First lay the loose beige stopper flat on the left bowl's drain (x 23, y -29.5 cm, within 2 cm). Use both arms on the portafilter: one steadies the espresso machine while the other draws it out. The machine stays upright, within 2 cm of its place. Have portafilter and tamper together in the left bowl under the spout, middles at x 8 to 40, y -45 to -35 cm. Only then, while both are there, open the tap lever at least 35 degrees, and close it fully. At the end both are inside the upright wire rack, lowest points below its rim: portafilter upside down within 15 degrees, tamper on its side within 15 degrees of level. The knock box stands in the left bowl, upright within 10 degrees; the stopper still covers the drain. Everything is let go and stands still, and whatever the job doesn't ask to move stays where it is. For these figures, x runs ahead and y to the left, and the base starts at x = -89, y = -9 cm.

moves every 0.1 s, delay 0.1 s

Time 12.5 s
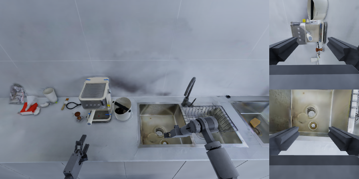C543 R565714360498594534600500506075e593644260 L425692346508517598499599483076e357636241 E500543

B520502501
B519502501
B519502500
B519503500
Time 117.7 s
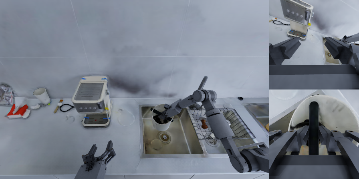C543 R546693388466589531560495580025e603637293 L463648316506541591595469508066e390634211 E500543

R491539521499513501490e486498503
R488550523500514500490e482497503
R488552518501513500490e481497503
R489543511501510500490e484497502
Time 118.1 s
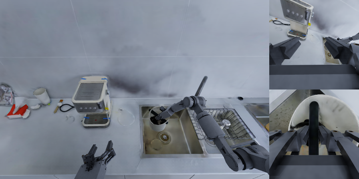C543 R543711396471589536574496568025e598636294 L463648316506541591595469508066e390634211 E500543

R493527505501506499490e490498502
R497508502e496499501
hold
hold
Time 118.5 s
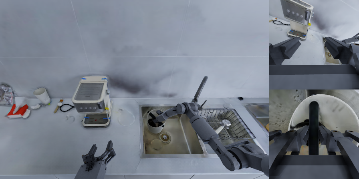C543 R540721398475589539578495562025e594635294 L463648316506541591595469508066e390634211 E500543

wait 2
R500505500e500499501
R500513500e499499502
R499513500e499499502
R499506501e499499501
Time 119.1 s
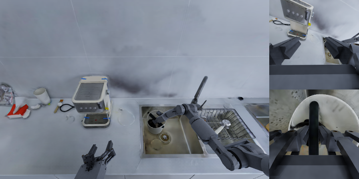C543 R541724398475589539579495561025e594635294 L463648316506541591595469508066e390634211 E500543

R500500501
hold
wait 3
R500500499500499500521
R500500500500500500521
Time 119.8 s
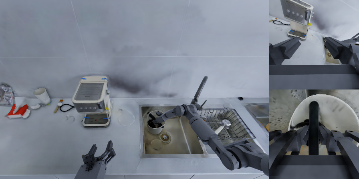C543 R540725398475589539579495562025e593635294 L463648316506541591595469508066e390634211 E500543

R500500501500500500519
R500500500500500500506
hold
hold
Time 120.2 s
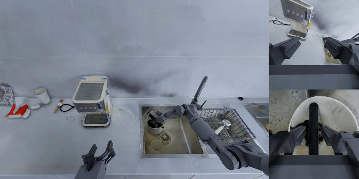C543 R540724398475588539578495562044e593635294 L463648316506541591595469508066e390634211 E500543

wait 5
R499498499e501501499
R499494497502499500500e502504493
R499488494504499499500e502507484
R499482489505499499500e503510477
R497476486507499499500e504512472
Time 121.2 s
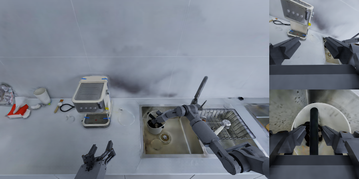C543 R540719397475586544578492562044e594637290 L463648316506541591595469508066e390634211 E500543

R497472483507499499500e505512468
R497468479507499499500e505511466
R497464477508500500500e505510463
R498464475508500501500e505508463
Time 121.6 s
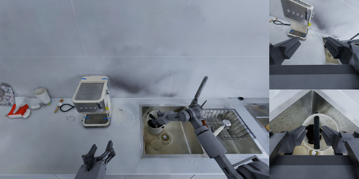C543 R538705390475581553577484561044e596642277 L463648316506541591595469508066e390634211 E500543

R499466476507501501500e505506467
R500469479506501501500e503504473
R500476483504500501500e502502480
R500486490e501501489
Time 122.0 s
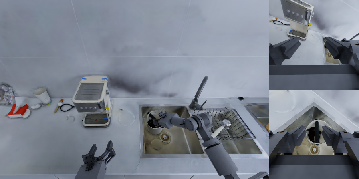C543 R538691381474575561578479559044e598644264 L463648316506541591595469508066e390634211 E500543

R500496496e500500496
hold
hold
hold
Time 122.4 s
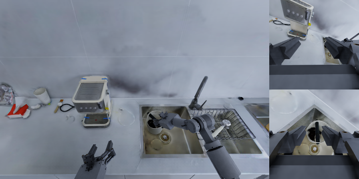C543 R538689379474574562578479559044e598644262 L463648316506541591595469508066e390634211 E500543

hold
hold
hold
hold
